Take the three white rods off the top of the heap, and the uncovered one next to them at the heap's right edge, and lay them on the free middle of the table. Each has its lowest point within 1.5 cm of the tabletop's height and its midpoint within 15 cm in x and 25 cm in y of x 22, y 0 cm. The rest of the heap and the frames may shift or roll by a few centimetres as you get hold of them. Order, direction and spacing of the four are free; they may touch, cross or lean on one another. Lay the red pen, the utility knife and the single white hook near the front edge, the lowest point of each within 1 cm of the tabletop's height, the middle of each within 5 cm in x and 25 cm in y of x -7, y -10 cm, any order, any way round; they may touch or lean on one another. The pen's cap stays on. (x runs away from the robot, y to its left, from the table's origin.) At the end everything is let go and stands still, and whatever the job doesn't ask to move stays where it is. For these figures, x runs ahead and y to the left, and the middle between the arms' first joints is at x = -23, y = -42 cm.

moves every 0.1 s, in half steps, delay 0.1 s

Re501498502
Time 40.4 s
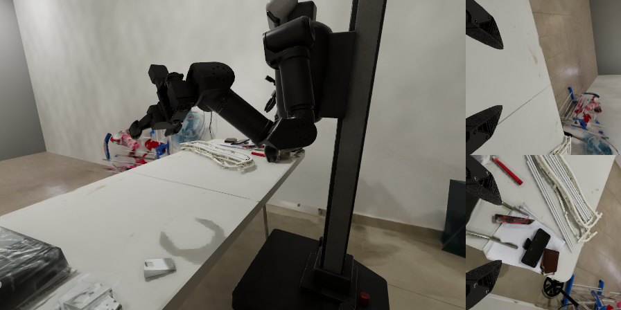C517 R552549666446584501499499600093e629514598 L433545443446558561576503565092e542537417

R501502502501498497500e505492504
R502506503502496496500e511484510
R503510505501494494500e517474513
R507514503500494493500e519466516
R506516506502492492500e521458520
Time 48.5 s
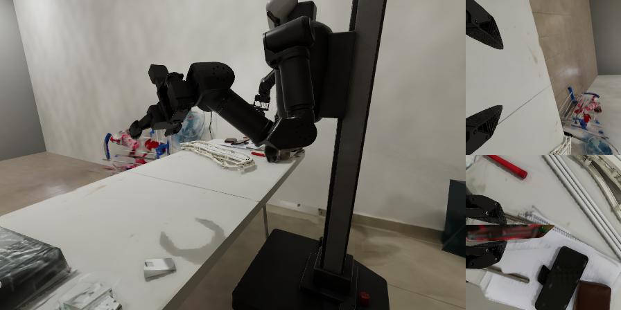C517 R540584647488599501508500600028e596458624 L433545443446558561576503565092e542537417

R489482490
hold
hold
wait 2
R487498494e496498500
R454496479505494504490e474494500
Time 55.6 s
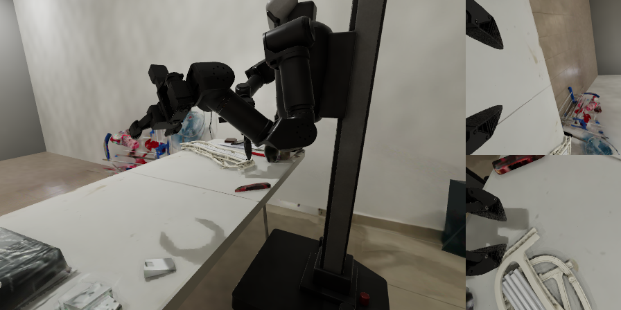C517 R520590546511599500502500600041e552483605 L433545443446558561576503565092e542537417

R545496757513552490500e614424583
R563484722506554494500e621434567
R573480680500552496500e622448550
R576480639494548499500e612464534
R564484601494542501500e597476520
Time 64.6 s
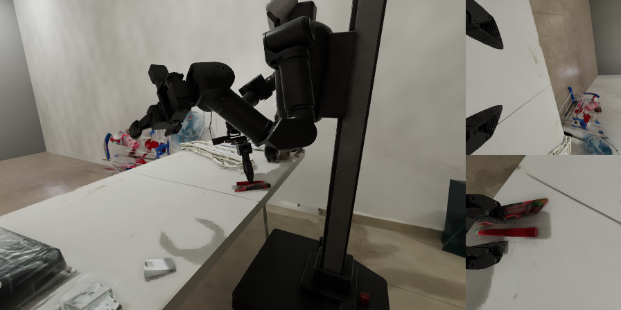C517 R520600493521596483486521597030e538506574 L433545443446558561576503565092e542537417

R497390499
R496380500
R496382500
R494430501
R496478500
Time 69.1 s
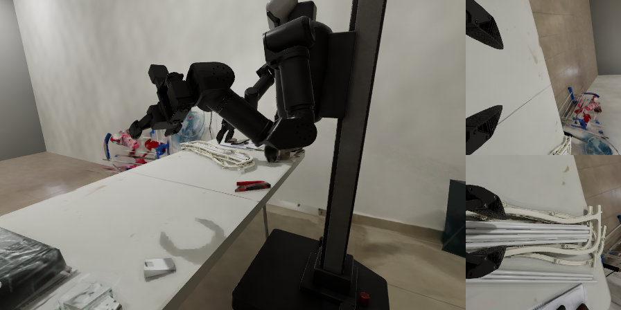C517 R484584595466587537573500568046e564482615 L433545443446558561576503565092e542537417

R500512500
R501510502
R500510500
R501512502
R500514500
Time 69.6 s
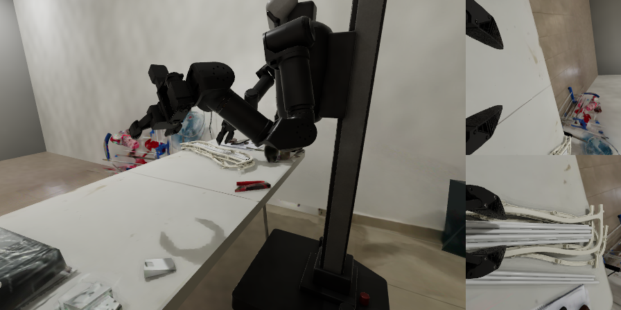C517 R484587595466587537573500569046e563483614 L433545443446558561576503565092e542537417

R500512500
R500510500
R501510502
R501512502
R500512500
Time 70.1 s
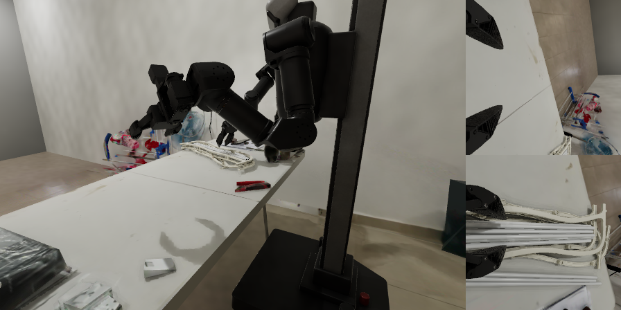C517 R484589595466587537573500568046e563484613 L433545443446558561576503565092e542537417

R500512500
R500512500
R501512502
R501510502
R501510502
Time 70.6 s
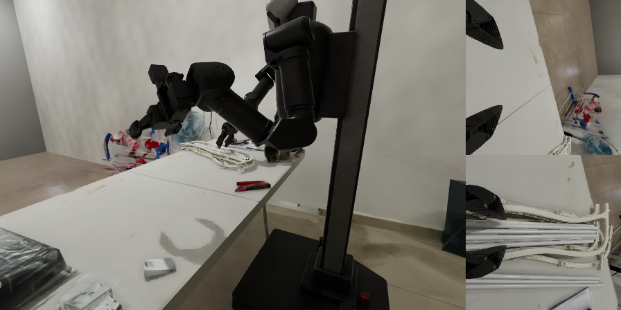C517 R484591595466587537573500568046e562486613 L433545443446558561576503565092e542537417

R500512500
R500512500
R500510500
R501510502
R501512502
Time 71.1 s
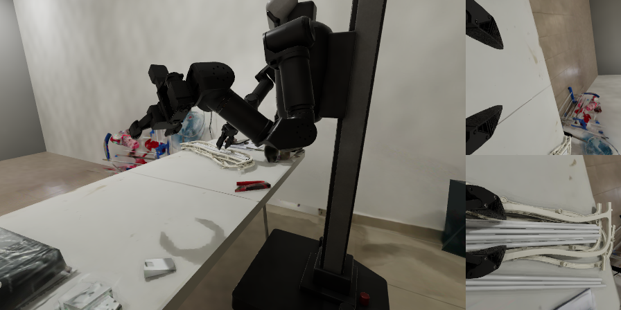C517 R484594595466587537573500568046e562487612 L433545443446558561576503565092e542537417

R501512502
R500510500
R500510500
R500510500
R501508502
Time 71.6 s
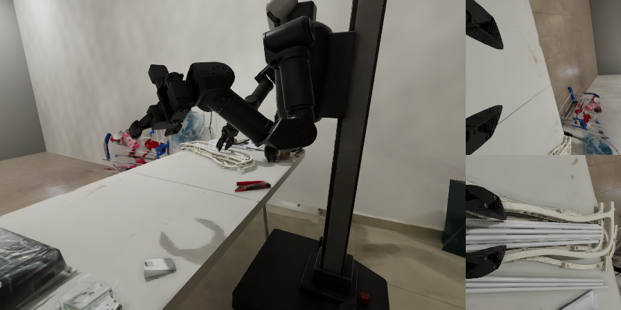C517 R484596595466587537573500568046e561488612 L433545443446558561576503565092e542537417

R501506502
R500506500
R500506500
R500506500
R501506502
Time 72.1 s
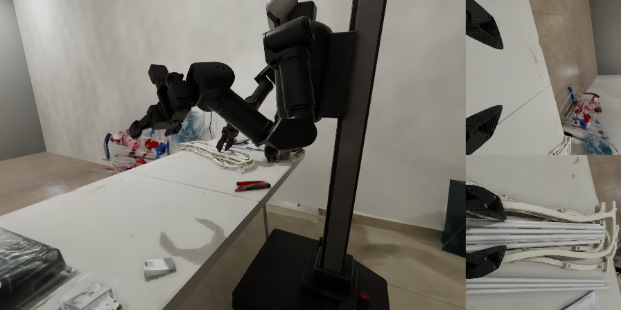C517 R484597595466587537573500568046e561488611 L433545443446558561576503565092e542537417

R500506500
R500506500
R500506500
R501508502
R500500500
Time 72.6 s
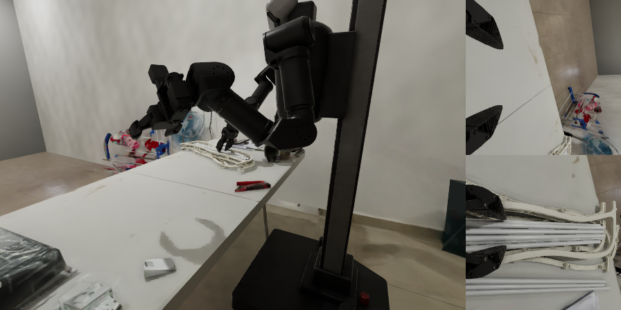C517 R483597596466586537573500568046e561489611 L433545443446558561576503565092e542537417

R500500500
hold
hold
hold
R500498500500500500460
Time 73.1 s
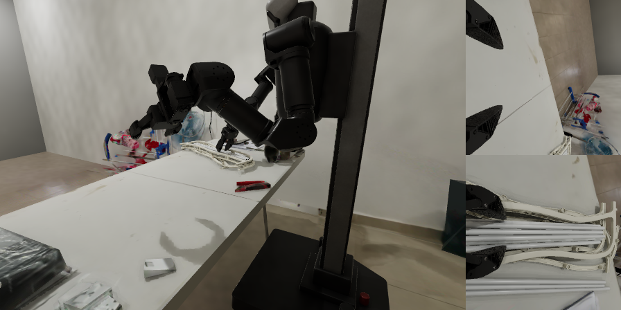C517 R483597595466586537573500569046e561489611 L433545443446558561576503565092e542537417

R500496500500500500460
R501498502500500500464
R503502501499500498471
R503502501499500498471
R503502501500500500471
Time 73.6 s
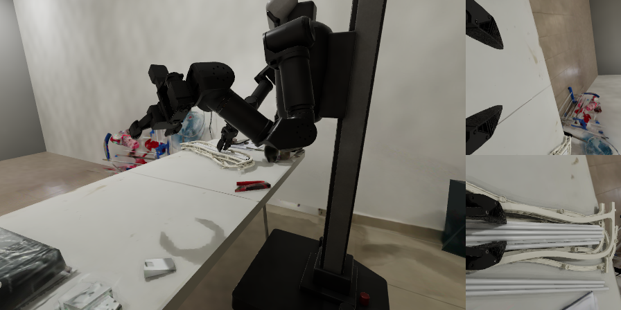C517 R483597595466587537573500569031e561488611 L433545443446558561576503565092e542537417

hold
hold
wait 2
R503486501
R503470501
R497444502
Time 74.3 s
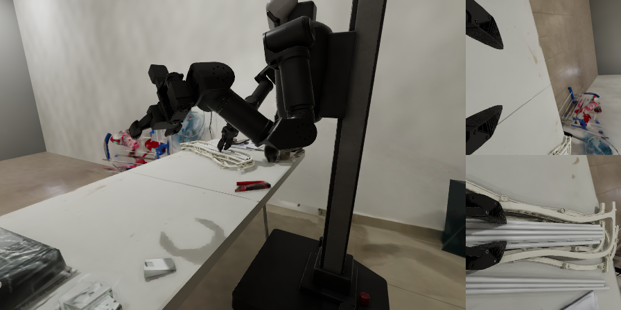C517 R484595595467587537573499569031e562487612 L433545443446558561576503565092e542537417

R491426501
R486446499
R487476498
R496494498
R497496499
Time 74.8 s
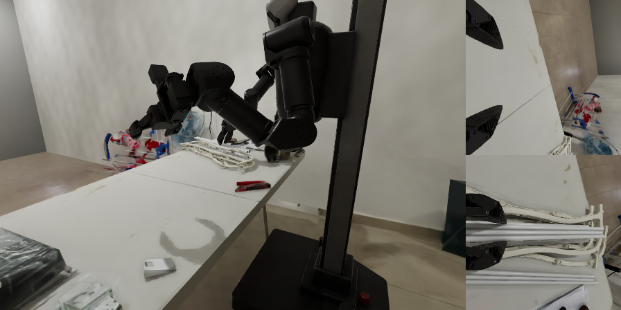C517 R484586596466587537573499569031e563482614 L433545443446558561576503565092e542537417

R496496500
R496496500
R496496500
R497496499
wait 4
R484502474498492501490e490502495
R448504408496466505490e462508476
R413508316493434507490e429514452
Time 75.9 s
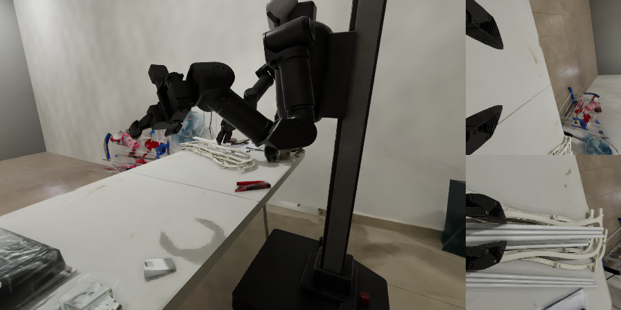C517 R478586588461586532565501576031e558483610 L433545443446558561576503565092e542537417

R413510239490412506490e407518428
R440506195487404506490e401520408
R483504189488404503490e409520397
R522504222490412499490e424516399
R542502285493430497490e444512412
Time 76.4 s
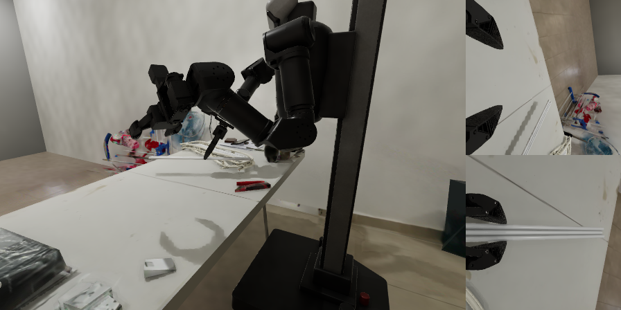C517 R468587514452586483486512598031e539486592 L433545443446558561576503565092e542537417

R532500372496458498490e468508444
R513500452498486501490e488504477
R500502496
R501506502
R501504502
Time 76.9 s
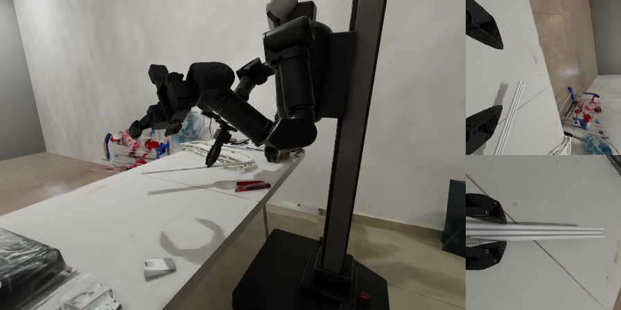C517 R472587498456586473469514594031e534490581 L433545443446558561576503565092e542537417

R502502499
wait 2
R496520486e501524486
R489566460498498501490e512578458
R496606444499500498490e525618433
R512600455499502494490e529602440
R513550476497504495490e517548471
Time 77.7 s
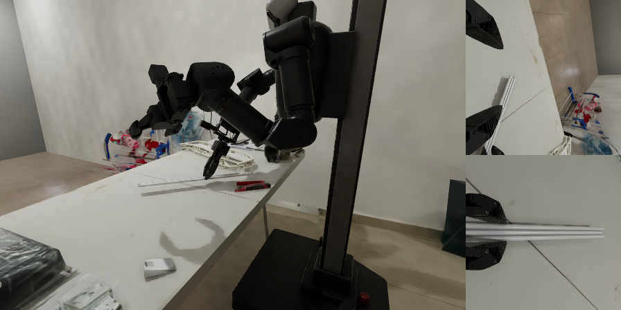C517 R471601491456586473467513594031e536501575 L433545443446558561576503565092e542537417

R500510493
R497498499
hold
hold
R498500501500500500514
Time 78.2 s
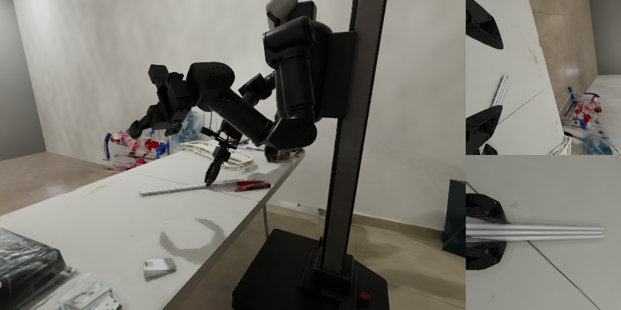C517 R472605489456586473469514594031e537507571 L433545443446558561576503565092e542537417

R498500501500500500509
R498500501500500500507
hold
hold
hold
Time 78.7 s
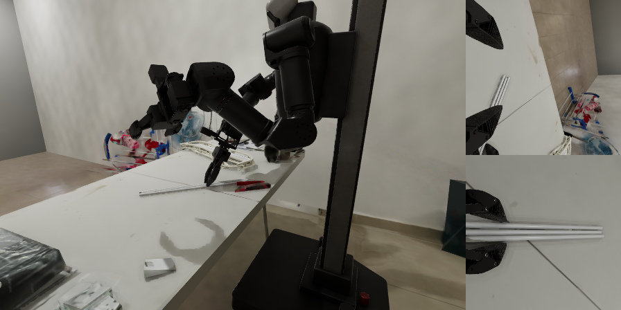C517 R471605489456586473469514594038e537506572 L433545443446558561576503565092e542537417

hold
R500498500
R502496499
R502472499
R500450500
R494414501e502482529
R497390502e502476534
R495376496
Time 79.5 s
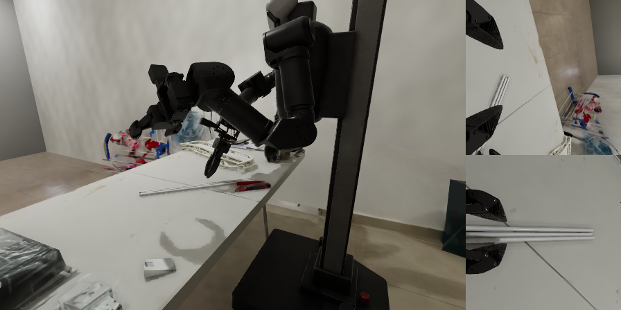C517 R472593489457586474469513594038e537503575 L433545443446558561576503565092e542537417

R495374496
R494424501
R494474501
R503504505
R504504502
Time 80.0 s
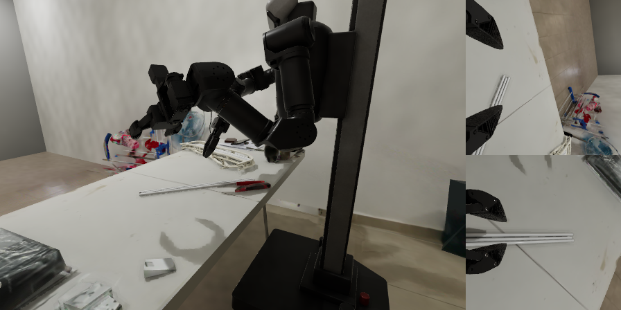C517 R471573489456586473469514594038e536496580 L433545443446558561576503565092e542537417

R504504502
R502504503
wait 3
R504506514501502497500e502496508
R510524555502508492500e511488529
R520542612503520482500e524474558
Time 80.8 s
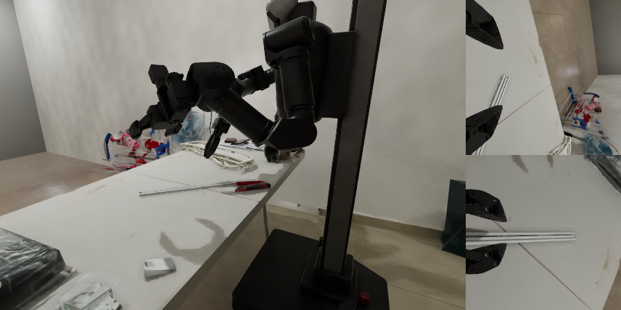C517 R472575492458587473470515594038e537495583 L433545443446558561576503565092e542537417

R532554663503532475500e538462582
R544552698501542471500e555450598
R560546717497550469500e573442603
R570534722496560470500e587438599
R578520712492566472500e599440589
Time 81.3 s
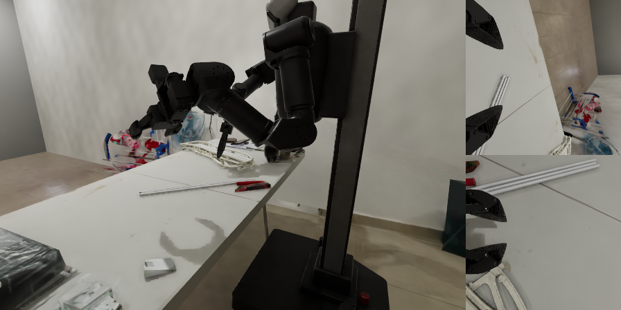C517 R487589542476596485517519597038e553484605 L433545443446558561576503565092e542537417

R583508689488568477500e605444576
R578500658487566482500e604452558
R570496621487558487500e592464542
R554496584490544492500e572476526
R531496547493526497500e543486513
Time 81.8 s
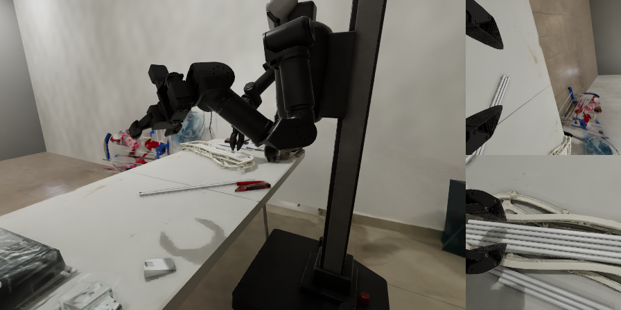C517 R506590579484597485568522570038e574474620 L433545443446558561576503565092e542537417

R509496515497510499500e517494504
R499496503
R497498499
R496498500
R496498500
R496498500
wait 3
R494514499498500501474
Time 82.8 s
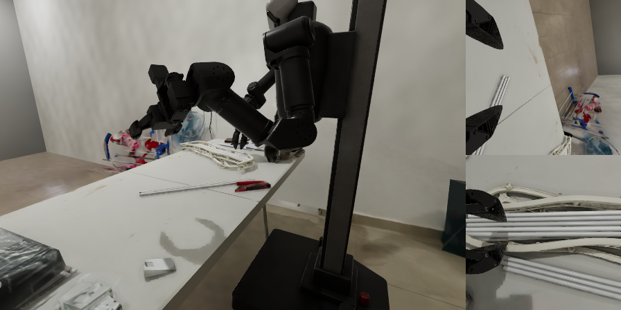C517 R507590581483597484571523567038e578473621 L433545443446558561576503565092e542537417

R492530498498498501474
R498536497500498500481
R503534498499498498493
R514520508
R519508516
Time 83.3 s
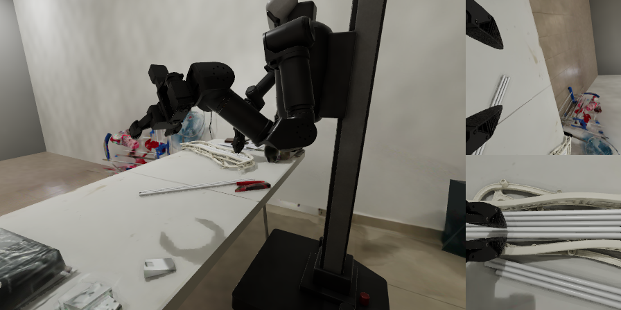C517 R507596581483597483570524567014e576475620 L433545443446558561576503565092e542537417

R516504514
R508502505
R504502500
R500502496
R495502491
R494504490
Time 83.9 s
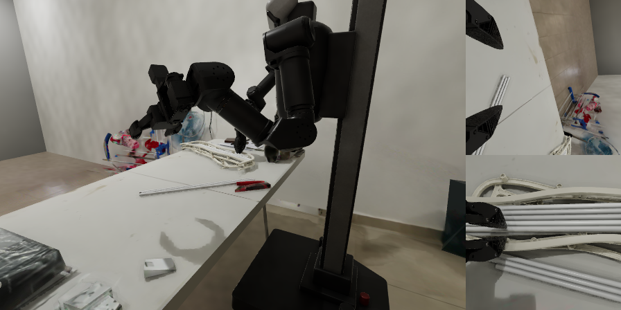C517 R508596582483597483570524567013e577475621 L433545443446558561576503565092e542537417

R496502493
R498504497
R498508497
R499510498
R499510498
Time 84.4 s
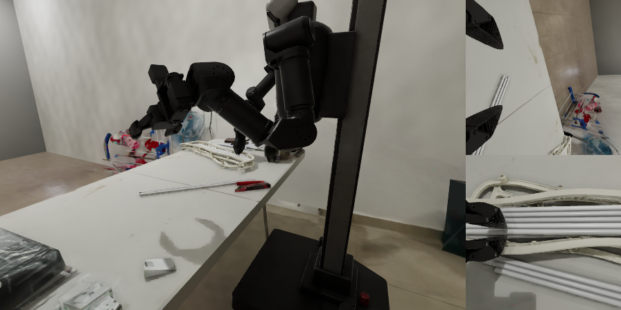C517 R507598581483597483570524567013e575476620 L433545443446558561576503565092e542537417

R499506498
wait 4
R500504500
R503506501503500501500
R503506501
R506506501
